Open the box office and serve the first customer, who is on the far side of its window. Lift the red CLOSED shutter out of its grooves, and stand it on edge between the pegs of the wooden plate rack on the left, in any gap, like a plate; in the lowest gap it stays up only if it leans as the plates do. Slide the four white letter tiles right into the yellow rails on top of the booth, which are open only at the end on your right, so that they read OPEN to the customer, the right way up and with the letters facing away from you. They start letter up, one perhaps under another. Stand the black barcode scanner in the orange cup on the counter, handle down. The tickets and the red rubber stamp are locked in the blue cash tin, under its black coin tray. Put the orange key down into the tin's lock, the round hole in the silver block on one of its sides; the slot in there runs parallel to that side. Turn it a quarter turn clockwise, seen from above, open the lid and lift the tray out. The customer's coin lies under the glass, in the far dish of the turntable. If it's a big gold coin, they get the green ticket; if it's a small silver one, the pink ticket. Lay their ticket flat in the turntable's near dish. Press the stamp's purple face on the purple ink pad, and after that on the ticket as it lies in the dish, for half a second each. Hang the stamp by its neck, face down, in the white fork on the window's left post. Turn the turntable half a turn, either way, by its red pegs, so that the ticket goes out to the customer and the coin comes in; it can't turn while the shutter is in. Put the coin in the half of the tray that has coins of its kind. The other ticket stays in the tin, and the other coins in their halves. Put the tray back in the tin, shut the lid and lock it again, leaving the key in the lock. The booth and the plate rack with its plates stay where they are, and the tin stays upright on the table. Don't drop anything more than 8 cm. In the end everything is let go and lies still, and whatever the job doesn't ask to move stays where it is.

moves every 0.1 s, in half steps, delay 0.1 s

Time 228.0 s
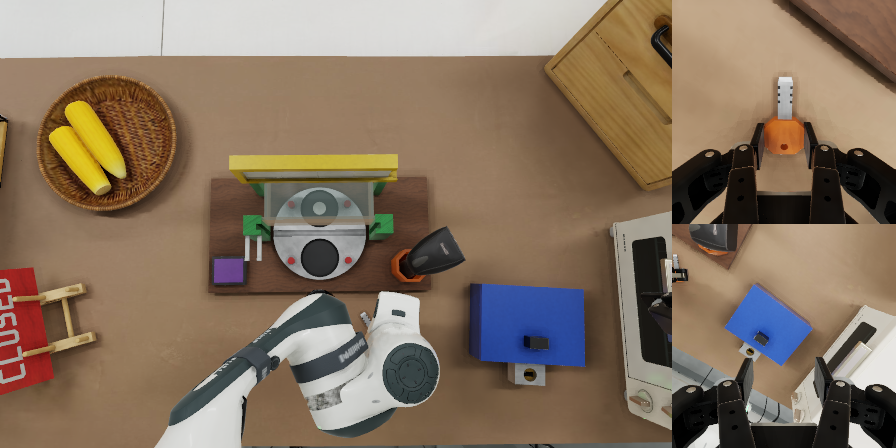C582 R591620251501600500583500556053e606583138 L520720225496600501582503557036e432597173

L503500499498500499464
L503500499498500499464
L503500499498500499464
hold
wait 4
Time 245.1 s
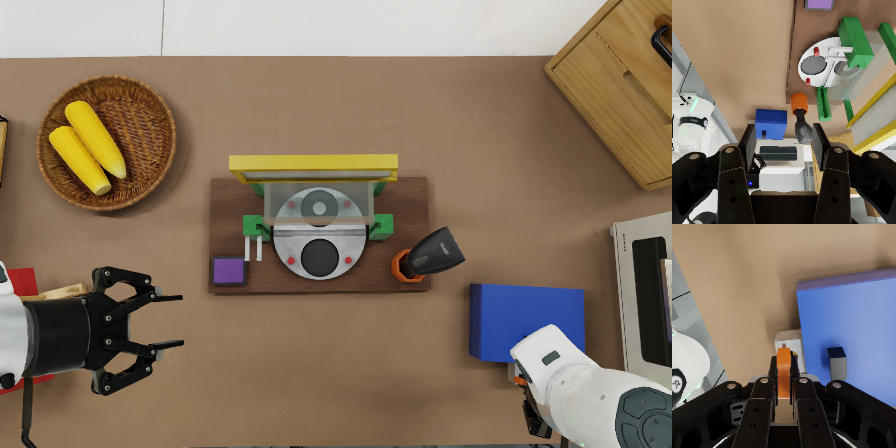C582 R581683211513599492517506598011e610588107 L451642239560580505492500600053e424583117

R554530482514478496490
R540528486512482500490
R524528490510486503490
R513528493507490504490
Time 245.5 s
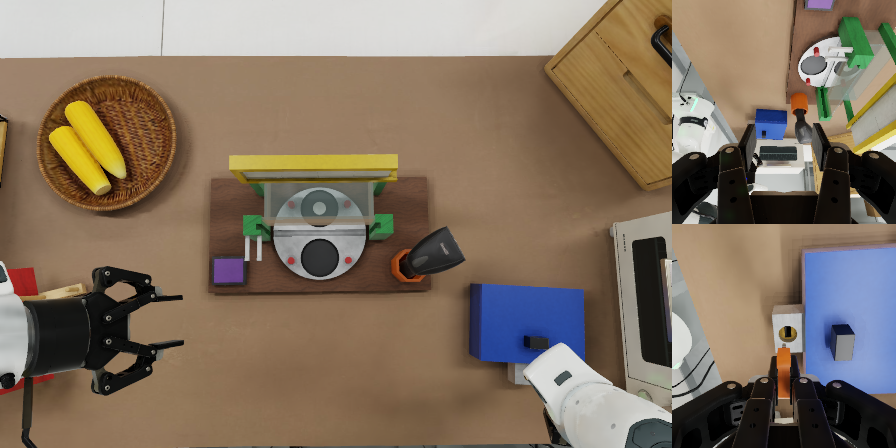C582 R588687209517598497510502600011e611590101 L451642239560580504492500600053e424583117

R505526498506492506490
R502526501504494505490
R501524503504496505490
R501524503504496505490
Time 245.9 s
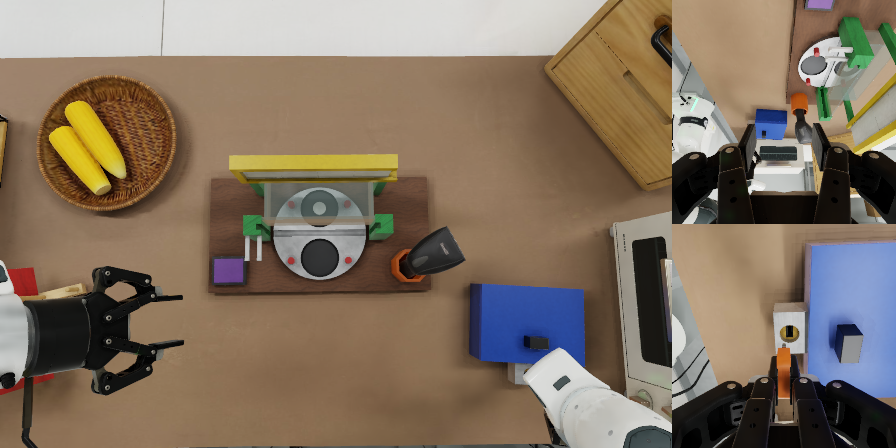C582 R589690208517598498508501600011e612591100 L451642239560580504492500600053e424583117

R501524503504496505490
R500518504504496505490
R500514504502496505490
R498508503502496505490
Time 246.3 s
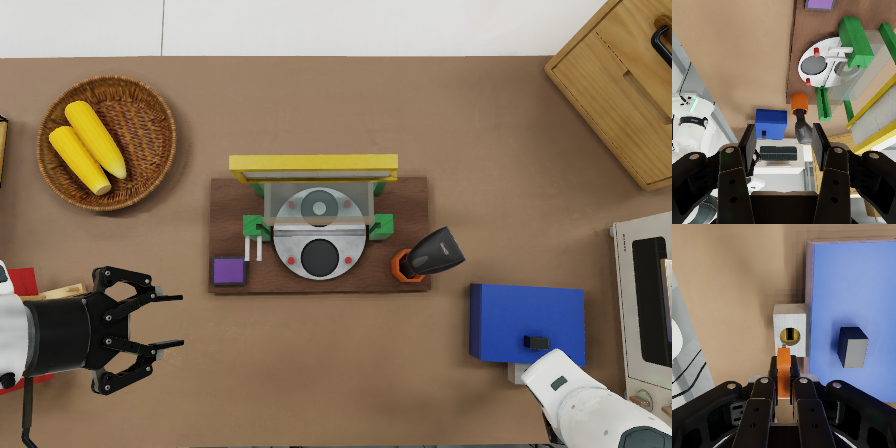C582 R589692208517598498508500600011e612591100 L451642239560580504492500600053e424583117

R497506505502496505490
R497506505502496505490
R497506505502496505490
R498506503
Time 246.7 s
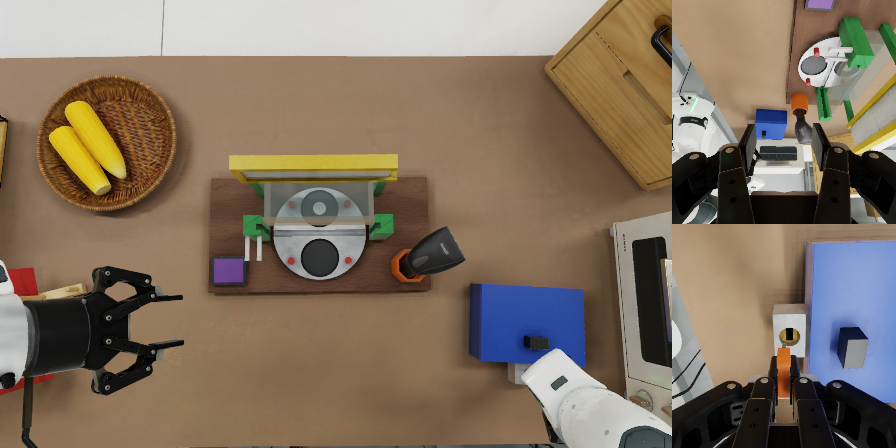C582 R589692209517599499507500600011e612591100 L451642239560580504492500600053e424583117

R497504501
R496502500
R494502499
R494500499
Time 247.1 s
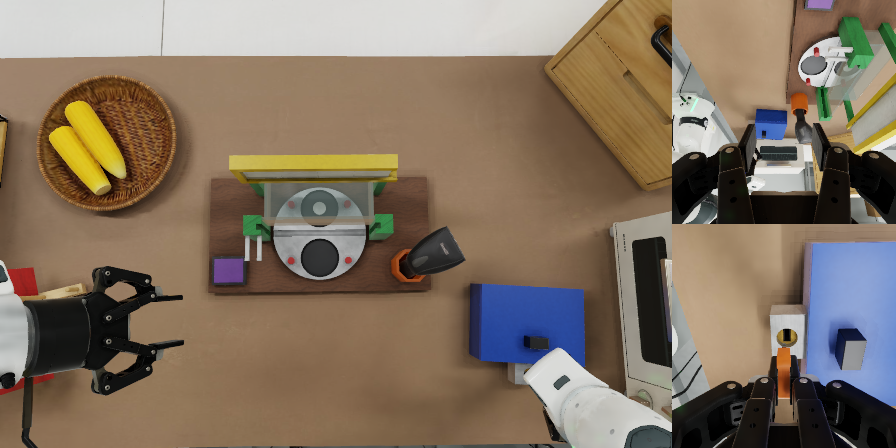C582 R590693209515599499506500600011e612591100 L451642239560580504493500600053e424583117

R495500497
R495500497
R495500497
R495500497
R497500498
hold
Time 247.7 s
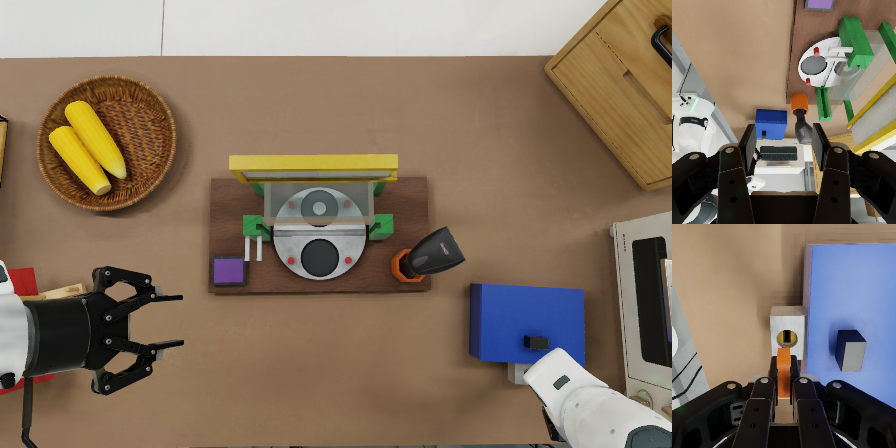C582 R589693209515599499506500600011e612591100 L451642239560580504493500600053e424583117

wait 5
R499508502
R497518501
R496526503502500501490
R498530503
R498528503
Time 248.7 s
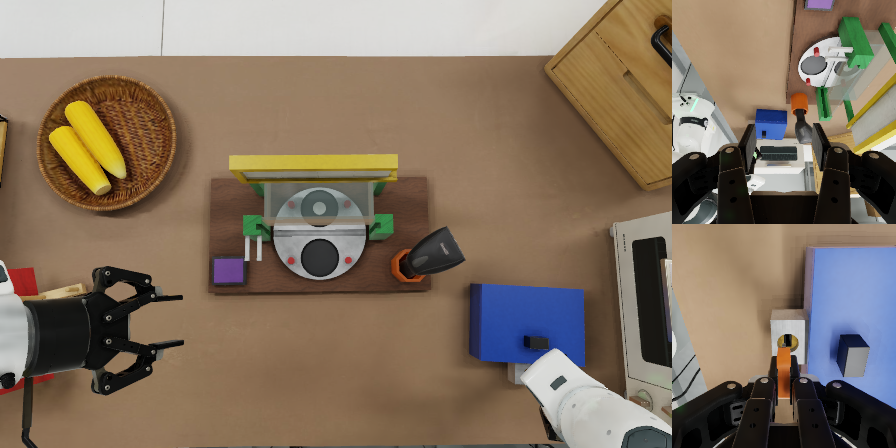C582 R589695209514599500506499600011e612591100 L451642239560580504493500600053e424583117

R498524503
R498516503
R500510504
R500506509
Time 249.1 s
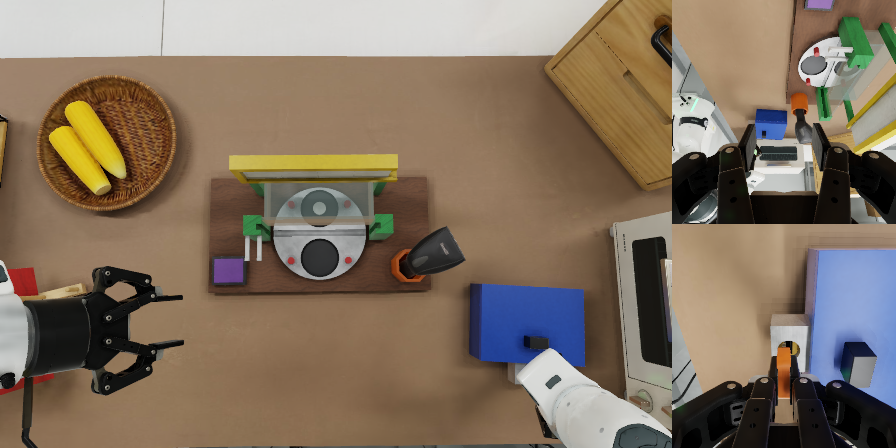C582 R589698209514599500505499600011e612590101 L451642239560580504493500600053e424583117

R499506513
R500506516
R502508517
R501506519
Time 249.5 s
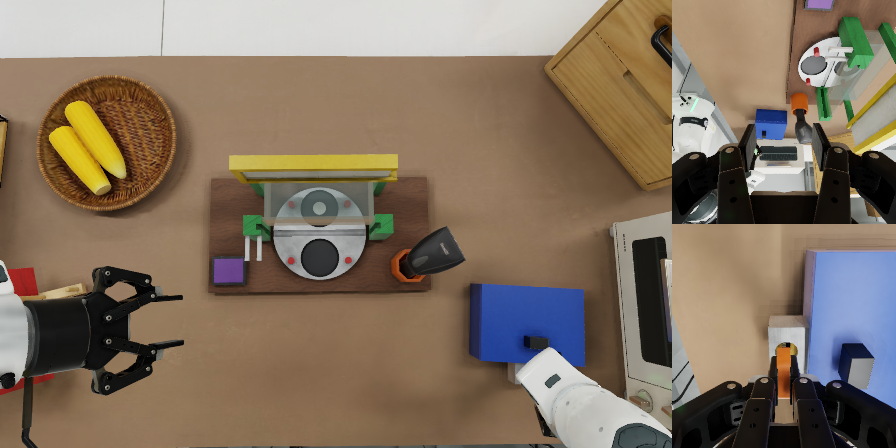C582 R588698209514599500505499600011e612590102 L451642239560580504493500600053e424583117

R503506520
R503504520
R501504519
R501502519
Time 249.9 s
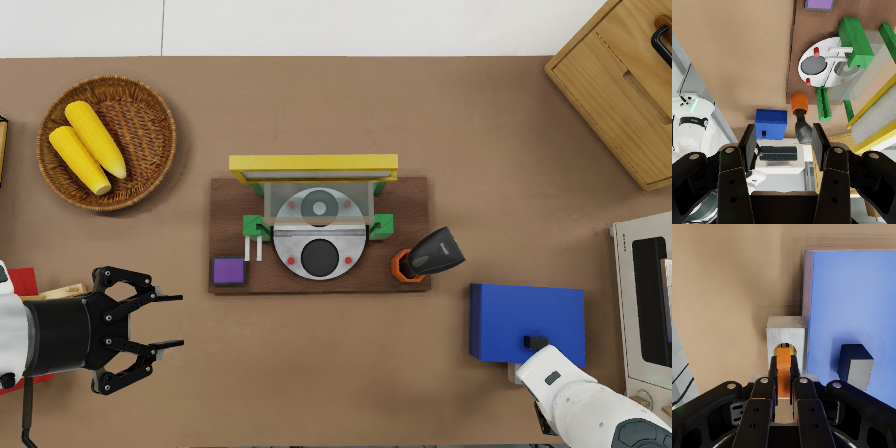C582 R589699210513599500506499600011e612589103 L451642239560580504493500600053e424583117

R501502519
R498502515501502503490
R494504510502502505490
R492504507501502507490
R490504501501500510490
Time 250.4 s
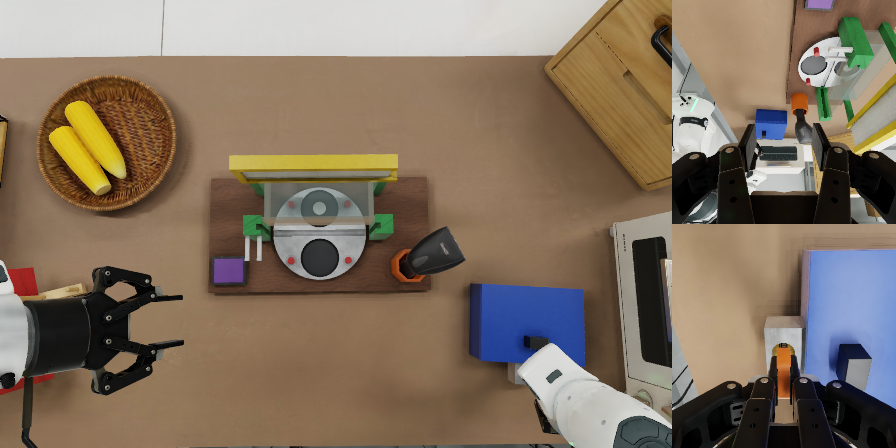C582 R589699210512599500507500600011e612589103 L451642239560580504493500600053e424583117

R488504500501500507490
R488504500501500507490
R491506500501500510490
R494506499501500514490
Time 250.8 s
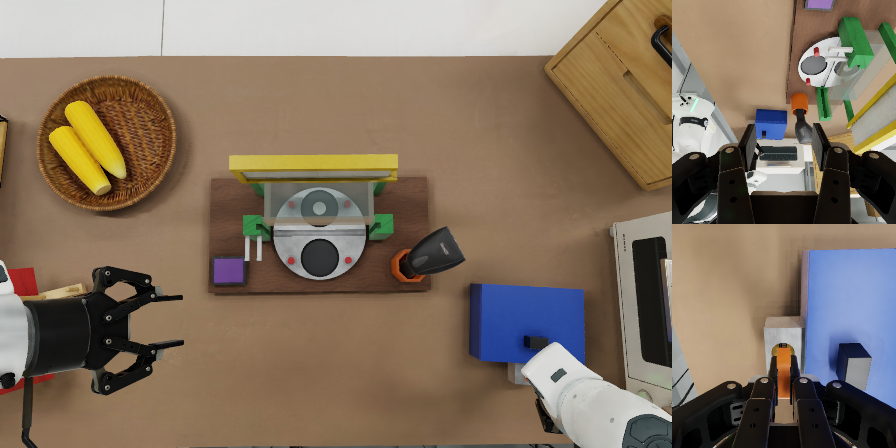C582 R589699210510599499507500600011e612589103 L451642239560580504493500600053e424583117

R498508499502500517490
R501508498504500518490
R501508498504500518490
R504508497504500518490
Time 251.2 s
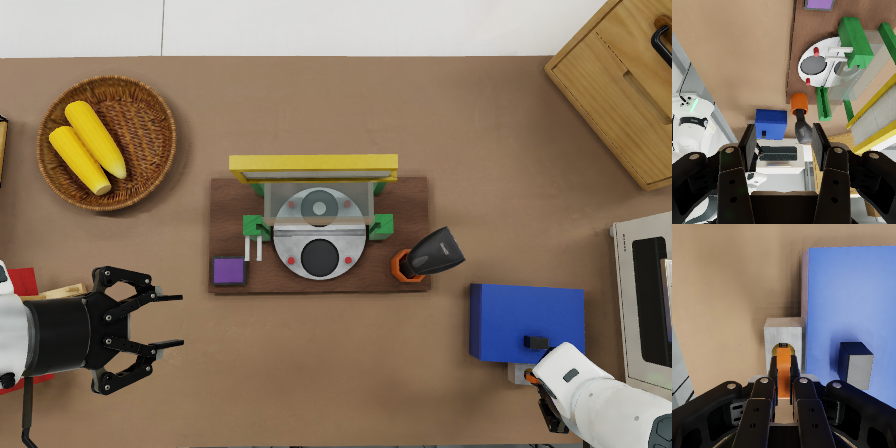C582 R590700210503600499507500600011e614590102 L451642239560580504493500600053e424583117

R501504498504498514490
R501500498502498508490
R498498499
hold
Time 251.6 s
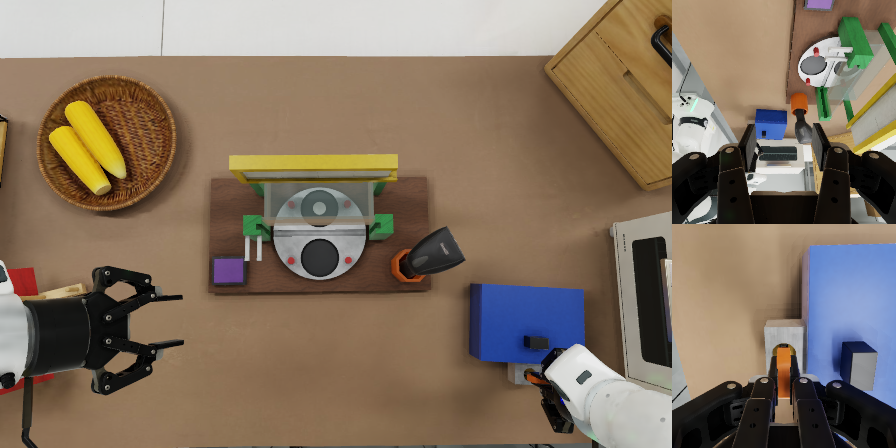C582 R590701210498600500507500600011e615591101 L451642239560580504493500600053e424583117

hold
R497504501
R497510501
R498514499
R498516499
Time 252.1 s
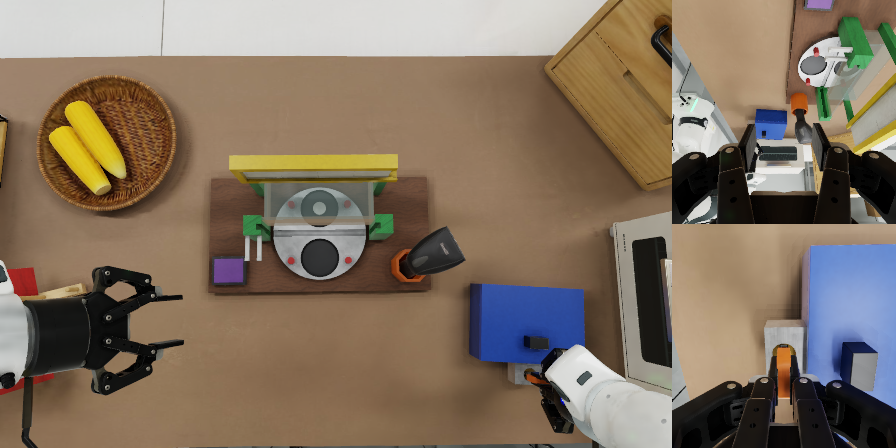C582 R590701210497600500506500600011e615591101 L451642239560580504493500600053e424583117

R500512500
R499508502
R499506502499522502490
R499504502499544502490
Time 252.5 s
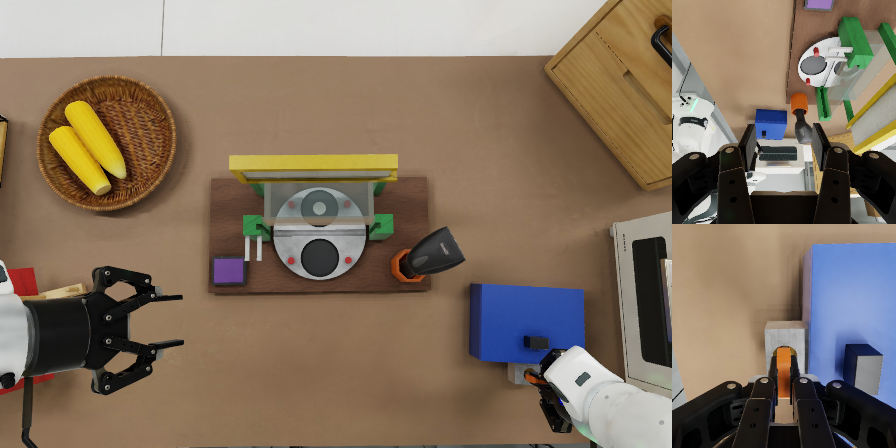C582 R591702210497600501507499600011e615591101 L451642239560580504493500600053e424583117

R499504502497572501490
R499504502498588499490
R497504501497598498490
R497504501497604496490
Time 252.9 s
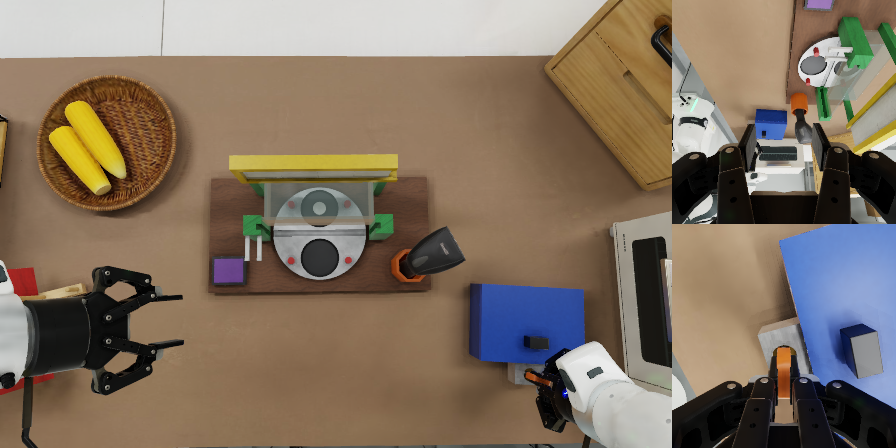C582 R591702210495600501543501590011e612591100 L451642239560580504493500600053e424583117

R499504502497606496490
R499502502497606496490
R499502502497606498490
R499502502497608498490
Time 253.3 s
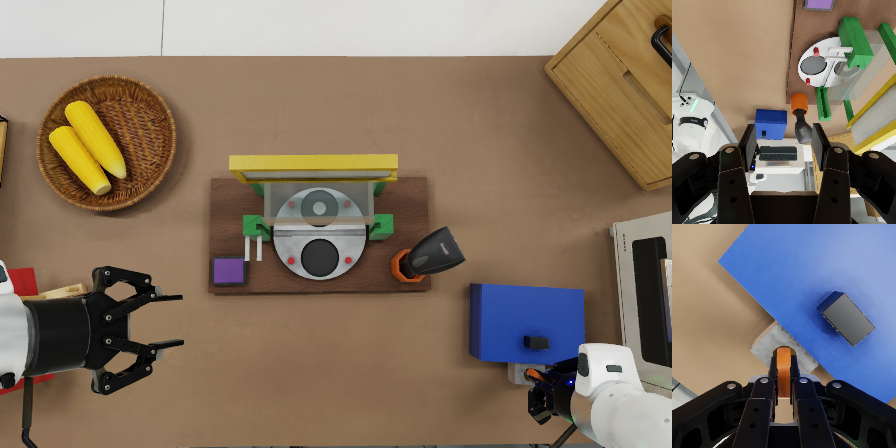C582 R590703210496600501581503558011e606591099 L451642239560580504493500600053e424583117

R499500502497608498490
R500500500495608497490
R500500500495606497490
R500500500495604497490
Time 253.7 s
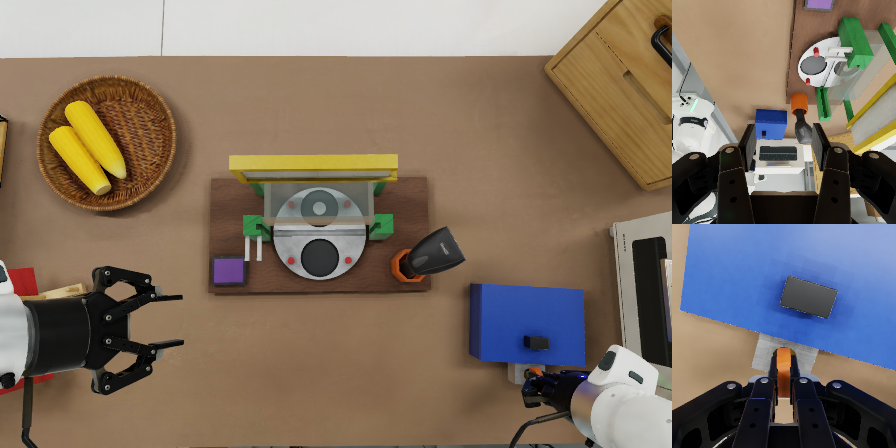C582 R590703210496600502599504510011e601591098 L451642239560580504493500600053e424583117

R498500499495574497490
R498500499497546496490
R498500499497524496490
R498500499497514496490
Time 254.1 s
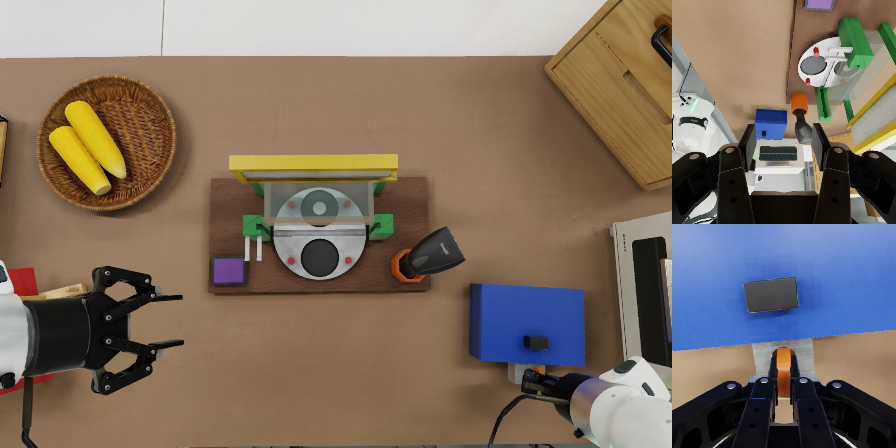C582 R590703210497600502598503483011e597592097 L451642239560580504493500600053e424583117

R498500499497510498490
R498500499497510498490
R498500499497508498490
hold
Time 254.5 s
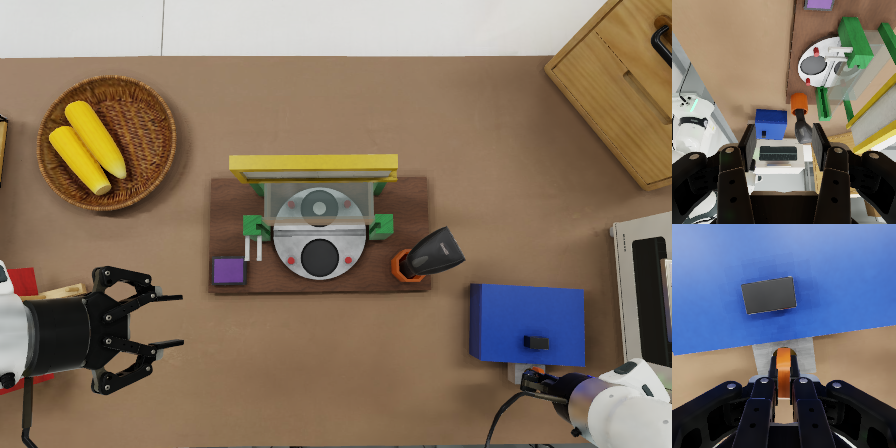C582 R590703210498600502598503479011e597592097 L451642239560580504493500600053e424583117

hold
hold
hold
hold
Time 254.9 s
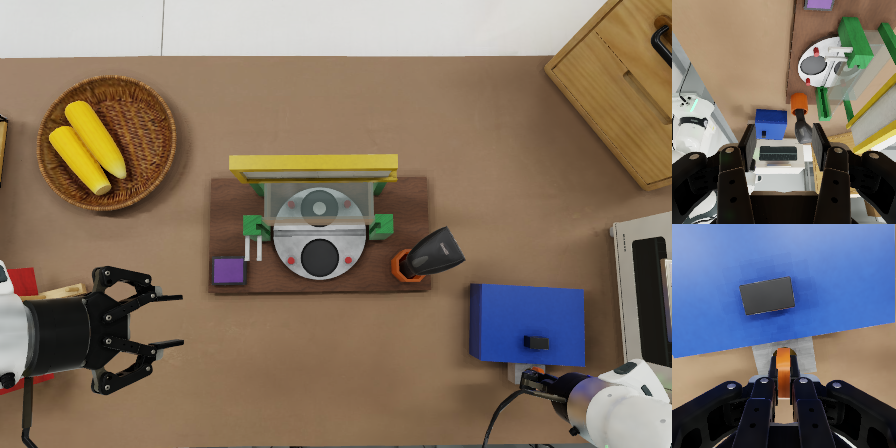C582 R590703210498600502597502478011e596592097 L451642239560580504493500600053e424583117

hold
hold
hold
hold
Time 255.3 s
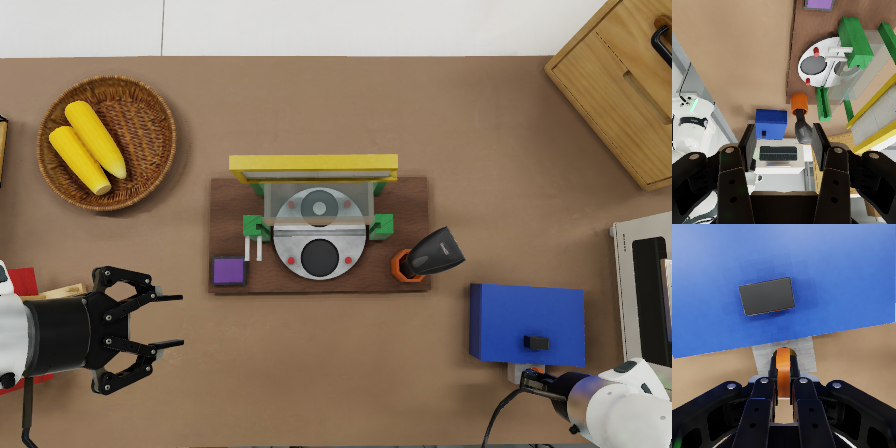C582 R590703210498600501597502477011e596592098 L451642239560580504493500600053e424583117

hold
hold
hold
R501500498500498500519
R501500498500498500519
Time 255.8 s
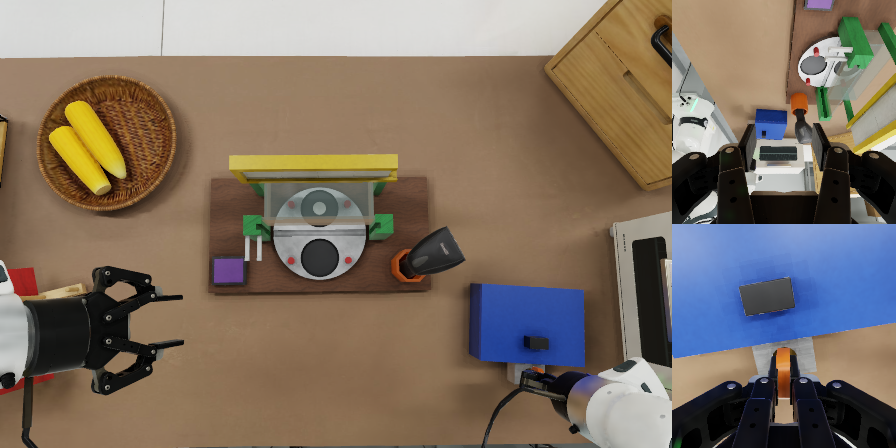C582 R590703210498600500597502477011e596592098 L451642239560580504493500600053e424583117

R501500498500498500519
R502500501503498499510
hold
hold
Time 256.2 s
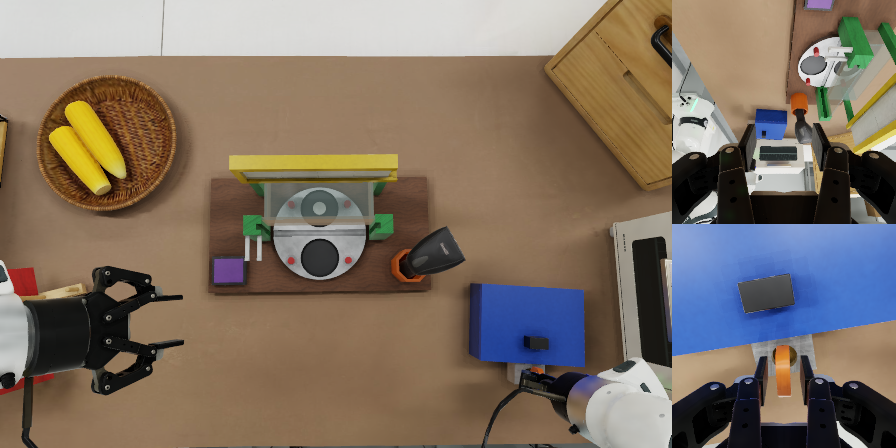C582 R590703209498600500597502478029e596592098 L451642239560580504493500600053e424583117

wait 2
R503500504
R503500504
R503500502
R504478500
R505458498
R506438506507498499500
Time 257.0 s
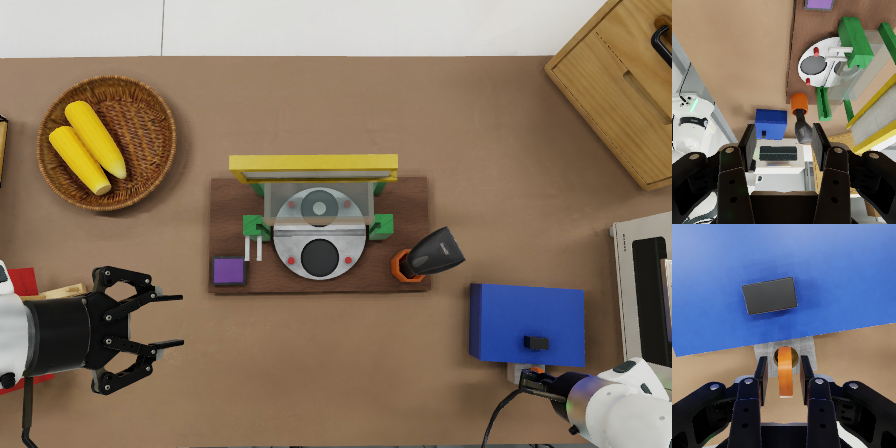C582 R590701210498600502598502478029e596593096 L451642239560580504493500600053e424583117

R505424507513496498500
R505438516525490496512
R504458523534486496512
R504480525540484495519
